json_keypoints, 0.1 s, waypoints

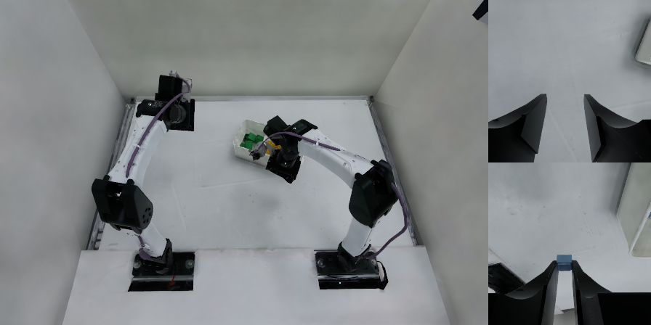R 260 -119 133, 3 10 -99, 93 -36 -1, 15. L 412 243 238, 64 -1 -77, -8 -100 -5, 44. Camera -179 38 963, 52 0 -86, -1 -100 0
{"right": {"points": [256.5, -131.0, 252.2, 244.1, -112.7, 133.0, 276.4, -125.1, 132.7]}, "left": {"points": [335.0, 244.1, 330.2, 409.8, 210.9, 236.9, 414.6, 274.2, 239.8]}}

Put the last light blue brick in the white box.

{"right": {"points": [367.3, -166.4, 259.1, 371.9, -141.9, 141.3, 391.3, -146.5, 142.8]}, "left": {"points": [334.3, 243.1, 329.5, 409.1, 209.9, 236.1, 414.2, 273.7, 239.5]}}
